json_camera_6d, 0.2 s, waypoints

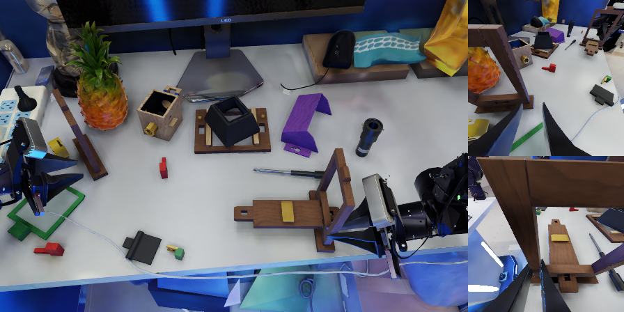R 166 125 601, -94 20 27, 0 -80 60, 12. L -292 25 664, 77 -13 62, 52 68 -51, 31. Camera 607, 0 -61 -80
{"right": {"position": [0.166, 0.125, 0.601], "rotation": [-0.333, -0.571, -0.751, 0.005, -0.797, 0.604], "gripper": 0.012}, "left": {"position": [-0.292, 0.025, 0.664], "rotation": [0.358, -0.717, -0.598, 0.522, 0.685, -0.509], "gripper": 0.031}}

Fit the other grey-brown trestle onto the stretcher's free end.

{"right": {"position": [0.166, 0.125, 0.601], "rotation": [-0.333, -0.570, -0.751, 0.005, -0.798, 0.603], "gripper": 0.000}, "left": {"position": [-0.299, 0.013, 0.670], "rotation": [0.328, -0.724, -0.607, 0.554, 0.668, -0.497], "gripper": 0.030}}
